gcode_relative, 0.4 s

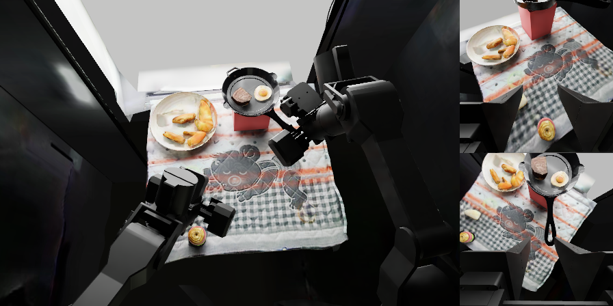R 439 -170 191, 31 20 -93, 56 -83 0, 39. L 345 50 118, 56 -32 -77, -49 -87 0, 58. Camera 150 -5 765, 41 -2 -91, -8 -100 -1

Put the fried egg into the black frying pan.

M2
